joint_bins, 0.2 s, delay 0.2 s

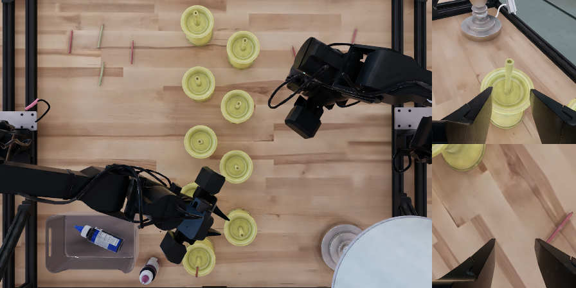R joints -24 84 55 -49 -10 11, 91 -193 86, -7 27 -96, 82 -53 -21, 31. L joints -15 103 59 14 11 6, -168 -11 134, -42 -75 -51, -88 48 1, 29. Camera -7 -5 852, 0 0 -100, 0 -100 0

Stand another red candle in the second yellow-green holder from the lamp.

125 133 131 124 130 133 105 128 128 128 128 128 128 95
